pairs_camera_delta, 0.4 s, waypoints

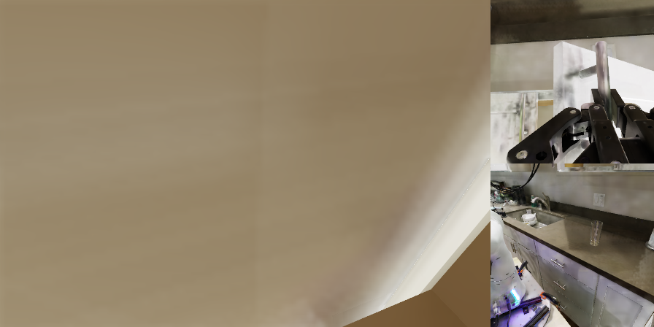R -114 -189 1110, 80 35 50, -24 -57 79, 13. Camera 997, 0 -82 -58

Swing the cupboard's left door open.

position x=-66 y=-23 z=+32 rotation rx=-0.6 ry=+1.2 rz=+0.9 grip=-13
